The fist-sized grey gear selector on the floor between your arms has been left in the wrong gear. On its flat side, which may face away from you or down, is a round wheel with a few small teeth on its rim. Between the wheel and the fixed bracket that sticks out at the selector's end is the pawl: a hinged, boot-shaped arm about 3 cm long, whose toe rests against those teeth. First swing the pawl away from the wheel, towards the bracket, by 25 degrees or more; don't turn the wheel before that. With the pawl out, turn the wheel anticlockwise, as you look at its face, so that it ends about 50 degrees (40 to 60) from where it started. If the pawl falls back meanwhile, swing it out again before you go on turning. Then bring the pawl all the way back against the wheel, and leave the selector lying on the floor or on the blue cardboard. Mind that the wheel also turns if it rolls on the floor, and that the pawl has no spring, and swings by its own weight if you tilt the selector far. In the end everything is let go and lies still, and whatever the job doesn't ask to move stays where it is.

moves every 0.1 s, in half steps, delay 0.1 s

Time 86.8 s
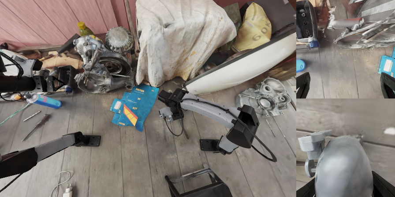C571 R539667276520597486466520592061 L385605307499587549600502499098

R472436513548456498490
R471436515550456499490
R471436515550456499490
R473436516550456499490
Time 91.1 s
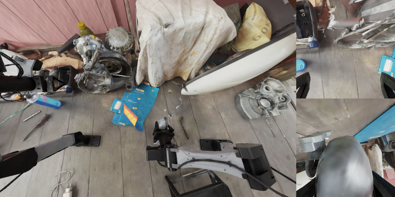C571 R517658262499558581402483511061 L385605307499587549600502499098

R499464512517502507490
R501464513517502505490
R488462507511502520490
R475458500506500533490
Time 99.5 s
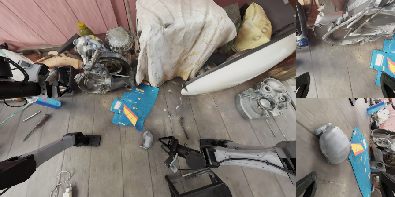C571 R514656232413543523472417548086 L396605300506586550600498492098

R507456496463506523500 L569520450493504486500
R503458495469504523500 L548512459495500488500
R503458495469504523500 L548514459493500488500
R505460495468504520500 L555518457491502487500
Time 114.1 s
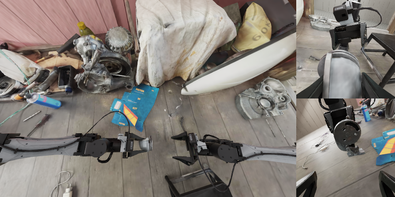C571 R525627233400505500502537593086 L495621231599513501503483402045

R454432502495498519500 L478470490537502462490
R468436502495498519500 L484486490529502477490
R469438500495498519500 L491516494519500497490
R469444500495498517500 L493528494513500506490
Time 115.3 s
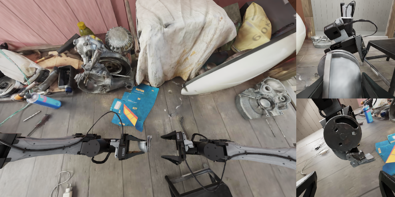C571 R513626234400504499501538592086 L493619230600498500500499400045

R490444499498500516500 L493504494
R490448499496500515500 L493502494
R492448500496500515500 L493502494
R491448502498500516500 L493502494
R491448502498500516500 L493502494
R490448499496500515500 L493502494
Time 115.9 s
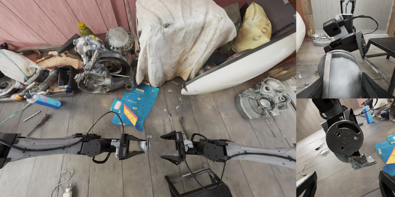C571 R513625234400504499501538592086 L493620230600499500500499400045

R490450499496500515500 L493502496
R492448500498500516500 L495500497
R491448502498500516500 L497496497
R491448502498500516500 L497492497
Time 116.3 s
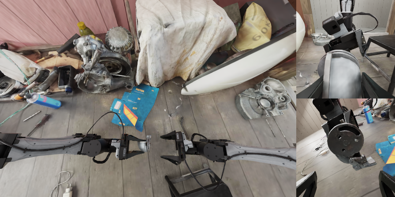C571 R513626234400504499501538592086 L492621229600500500500501400045

R492448500498500516500 L496492499
R500500500500500500500 L500500500500500500490
hold
R500496500
R500488500
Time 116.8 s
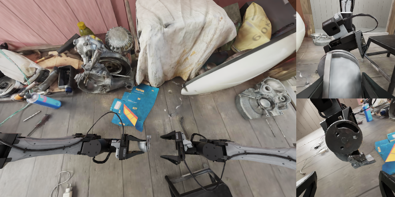C571 R513627234400506499501538592086 L492621229600500500500501400045

R500488500
R500488500
R500488500
R500488500
R500488500
R500488500
R500488500
R500488500
R500488500
R499488502
R499488502
R500488500
R500488500
R500488500
R500488500
R500488500
R500488500
R500488500
R500490500
R500494500
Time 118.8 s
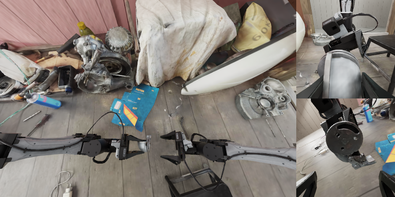C571 R513626234400505499501538592086 L492621229600500500500501400045

R500494500
hold
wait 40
R486486507489500503506
R472472513478500506506
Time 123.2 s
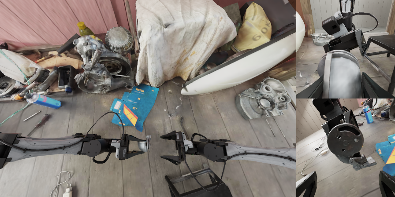C571 R513625234400504499501539592089 L492621229600500500500501400045

R455468513469500508500
R450474509469498508500
R460486504474498505500
R467492501482498504500
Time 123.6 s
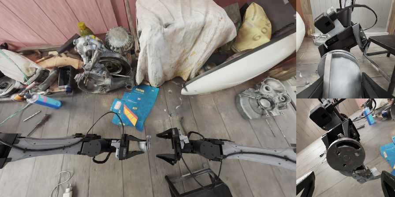C571 R506622237400500500500551586091 L492621229600500500500501400045

R467494500491498504500
R467494500
R471498501
R475496500
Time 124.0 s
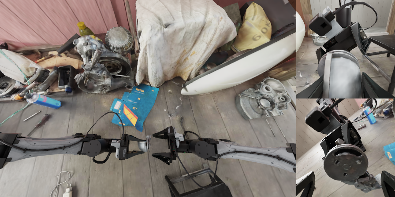C571 R502621237400500500500554584091 L492621229600500500500501400045

R475496500
R473496499
R476496498
R482496497
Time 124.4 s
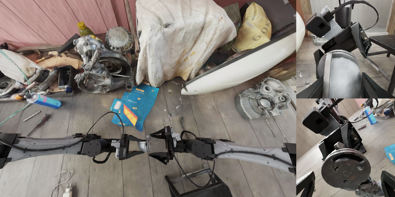C571 R499621237400499500500554584091 L492621229600500500500501400045

R488496499
R490498499
R490500497
R490498497
R490498497
R492498498
R492498498
R492498498
R492498498
R492498500
R492498498
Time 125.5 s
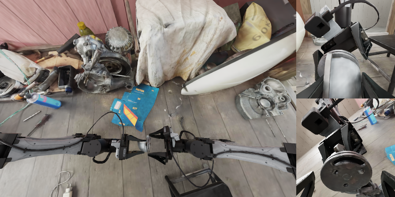C571 R498621237400499500500554584091 L492621229600500500500501400045

R494500498
R496500499
hold
R497500497
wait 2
R498500499500500500495
R498500499500500500495
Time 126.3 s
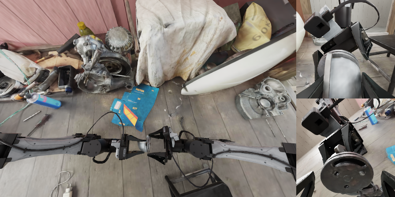C571 R498621237400499500499554584090 L492621229600500500500501400045

R498500499500500500492
R498500501500500500492
R498500501500500500492
R498500501500500500492
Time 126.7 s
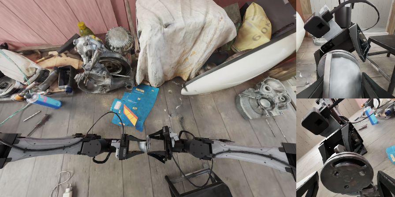C571 R498621237400499500499554584078 L492621229600500500500501400045

R498500499500500500492
R498500499500500500492
R498500499500500500492
R500500500500500500492
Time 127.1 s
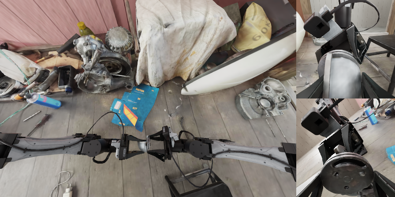C571 R498621237400499500499554584067 L492621229600500500500501400045

R500498500500500500492
R500498500500500500495
R500498500500500500495
R500498500530500498506
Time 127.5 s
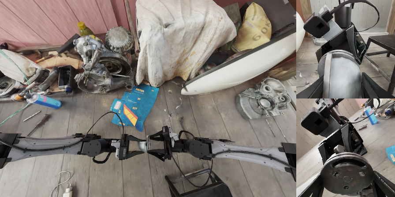C571 R498621237400499500499554584067 L492621229600500500500501400045

R500498500559498497500
R500498500585498498500
R500498500600498496500
R499498498607498495500
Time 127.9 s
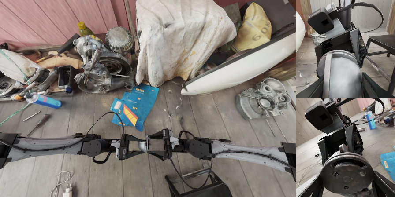C571 R498621236400500499499527596067 L492621229600500500500501400045

R500498500611498496500
R500498500611498496500
R500498500611498496500
R500498500582498497500
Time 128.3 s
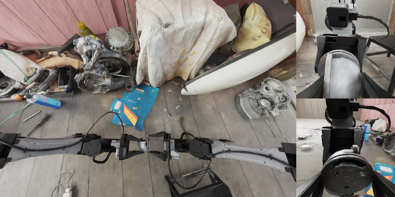C571 R498621235400503498497483598067 L492621229600500500500501400044

R501498498552498497500
R501498498529498499500
R501498498516498500500
R501498498511498499500
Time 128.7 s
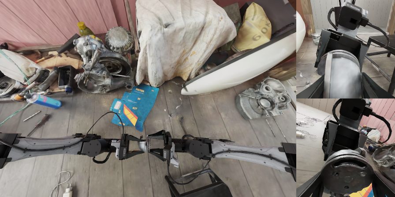C571 R498622235400504498496458591067 L492621229600500500500501400044

R499500498506498500500
hold
hold
R499498496506498500500
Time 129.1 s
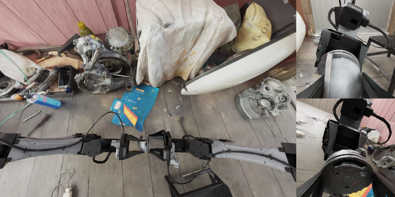C571 R498622235400504498496457590067 L492621229600500500500501400044

R499498496511498499500
R499498498508498500500
R500498500506498500500
hold
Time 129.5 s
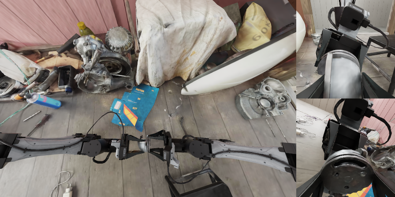C571 R498622235400504498496454589067 L492621229600500500500501400044

R499498496
R499498496
R499498496
hold
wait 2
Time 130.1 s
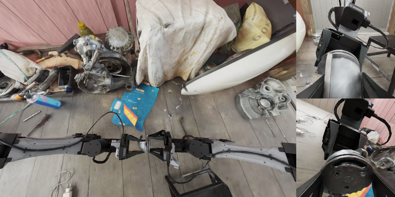C571 R498622235400504498496454589067 L492621229600500500500501400044

hold
hold
hold
hold
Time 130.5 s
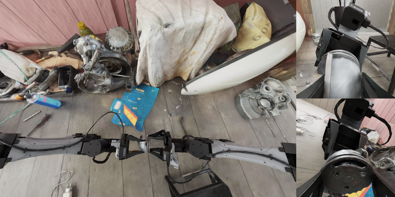C571 R498622235400505497496453588067 L492622230600500500500501400044

hold
hold
R500496500499500502521
R500496500499500502521
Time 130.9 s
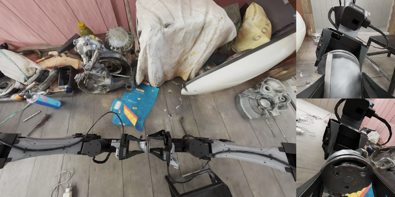C571 R497621234400505496495453588075 L492622229600500500500501400044

R501502502500502500513
R503506505
R502506507
R504506507
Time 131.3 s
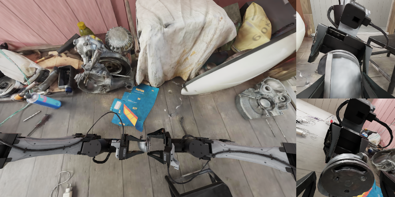C571 R497621234400504495494453588088 L492622229600500500500501400044

R533506507
R565506505
R571506504
R576522504482506497500 L500498500546498498490
R575542505467506493500 L500498500592498496490
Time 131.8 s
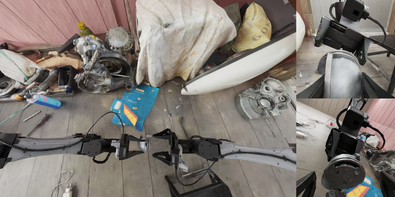C571 R504617233400501494495452588088 L492622229600500500500503400044

R583550508452506493500 L500498500630498495490
R583544508443506495500 L500498500650498495490
R583546508439506496500 L500498500659496495490
R579546507441506497500 L500498500657498494490
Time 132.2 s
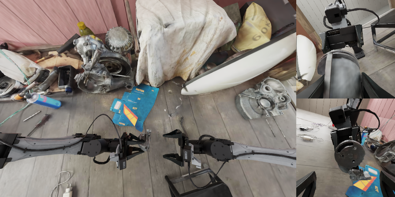C571 R518619233400500494494473596088 L492625230600498498500564423044

R556542507453506496500 L500498500619498495490
R531540508469506494500 L500498500623498496490
R514542510479506492500 L500498500633498496490
R510546511486506490500 L500498500650498495490
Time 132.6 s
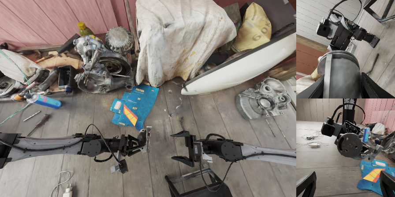C571 R524618233400498494495488599088 L492627232600498496501597475044

R510544511490506491500 L500498500659498495490
R510542511492506492500 L499502502619494511490
R510542511492506492500 L498506501576488526490
R510542511494506492500 L499490504544482530490
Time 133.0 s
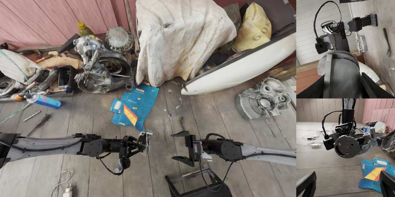C571 R524619233400498494494490599088 L491633234599509495494594532044

R510542511494506492500 L505454512530476520490
R510542511494506492500 L507440519524472517490
R510542511494508492500 L505448520524470519490
R510542511494508492500 L503460521525468521490
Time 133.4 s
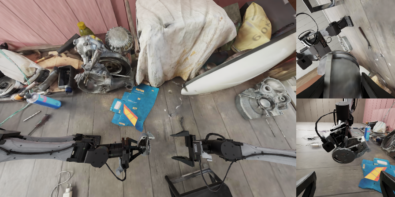C571 R524619233400498494494490599088 L488636233593535505467581548044

R510540511494508492500 L505464522528468520490
R510540511494508492500 L508472523530468520490
R510540511494508492500 L508482525533470523490
R510540511494508492500 L504486524537470524490
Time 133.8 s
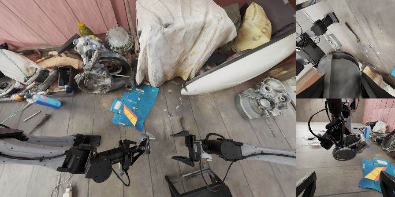C571 R524619233400498494494490599088 L486635234585549520448566554044

R509540513494508492500 L504484524539472523490
R509540513494508492500 L505482522542474520490
R508530510495506495500 L504482524545474518490
R506524510495506495500 L503484526549474519490
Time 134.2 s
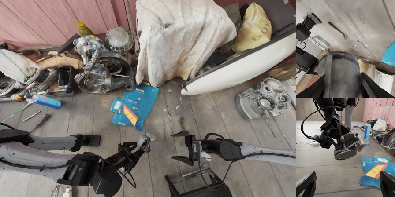C571 R524621233400500494494491599088 L485636234573558536434546560044

R506524510495506495500 L502484525551476518490
R506524508497506495500 L502482525554478514490
R506522510497506497500 L500482525556480515490
R506522510497506497500 L499480527558480513490
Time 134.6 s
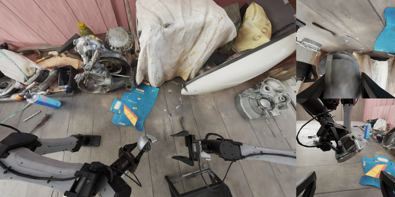C571 R524621233400500494494491599088 L484637235563558552426522564044

R506524510497506495500 L499480527561482512490
R506522510497506495500 L502474525548484505490
R506522510497506495500 L500470523535488499490
R506522510497506497500 L501466521524490494490
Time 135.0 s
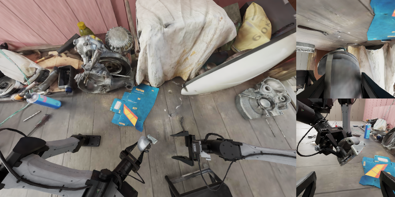C571 R524621233400500494494491599088 L484638236556553564423505564044

R506522510497506497500 L501466519520490493490
R506522510497506497500 L500470516520492495490
R506522510497506495500 L500470515520492495490
R506522510497506495500 L500472515520492495490
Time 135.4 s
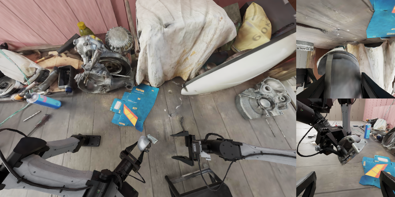C571 R524621233400500494494491599088 L484637237556552564423505563044

R506522510497506497500 L500474515520492495490
R506520510497506497500 L500474515518492496490
R506522510497506497500 L500474515518492496490
R506522510497506497500 L500476515518492496490
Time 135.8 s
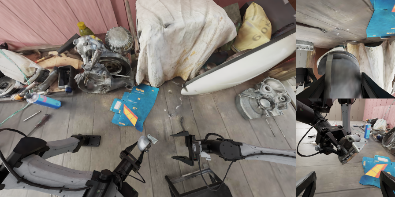C571 R524621233400500494494491599088 L484637237556551565423505563044

R506522510497506497500 L500478515518492496490
R506522510497506495500 L500478515518492496490
R506522510497506495500 L500478515518492496490
R504516509497506497500 L500478515518492496490
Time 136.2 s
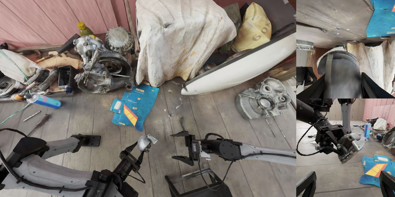C571 R525622233400500494494491599088 L484637237556551565423504563044

R504516509497506497500 L498480514516494496490
R504516509497506497500 L499482512514494495490
R504516509497506497500 L497486510509496496490
R504516509497506497500 L498488508509496496490
